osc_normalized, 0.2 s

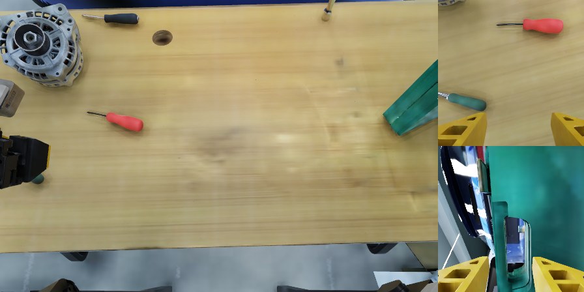R 355 -509 176, 98 18 -2, -3 4 -100, 33. L 241 303 171, 48 -12 -87, -23 -97 1, 50. Camera 67 2 578, 40 1 -92, 0 -100 -1

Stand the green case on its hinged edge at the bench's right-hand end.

[-0.034, -0.014, 0.014, -0.004, 0.001, -0.003, 0.27, 0.000, 0.000, 0.000, 0.000, 0.000, 0.000, -0.05]
